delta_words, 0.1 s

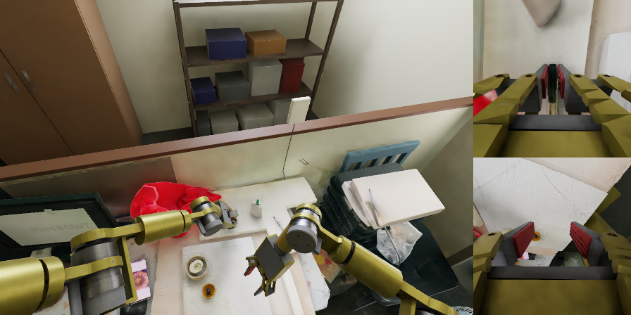R 67 812 222, -33 93 -17, 46 0 -89, 57. L 2 911 497, 30 89 33, 26 26 -93, 14. Base. Camera 982, 1 72 70, 100 -2 0

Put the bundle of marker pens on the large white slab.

R right 0 tipaway 0 open 2 L left 3 down 1 away 4 tipleft 1 close 6 B500500500
